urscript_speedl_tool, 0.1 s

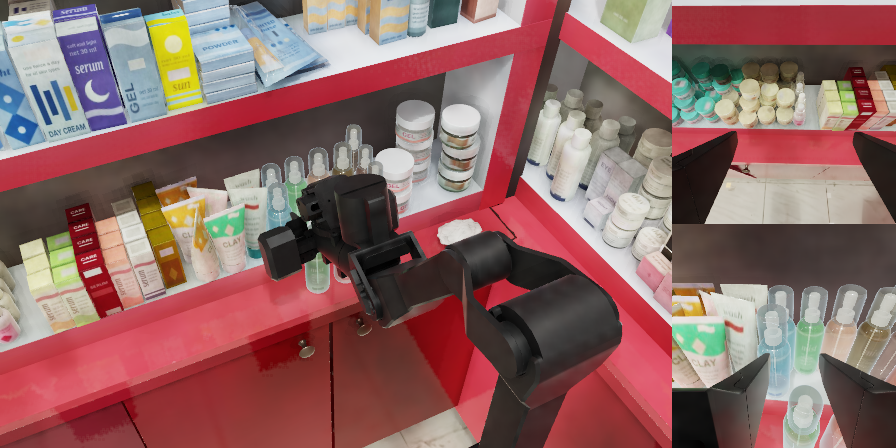R -42 610 598, -46 34 82, 87 1 49, 35. L -414 452 335, -33 66 68, 90 2 43, 86. Camera 724, 0 73 69, 100 1 0

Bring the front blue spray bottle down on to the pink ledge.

speedl(in_tool([0.011, -0.020, 0.019, 0.40, 0.00, -0.13]), a=5) # right
rq_move(149) # right
speedl(in_tool([0.000, 0.000, 0.000, 0.00, 0.00, 0.00]), a=5) # left
rq_move(0) # left
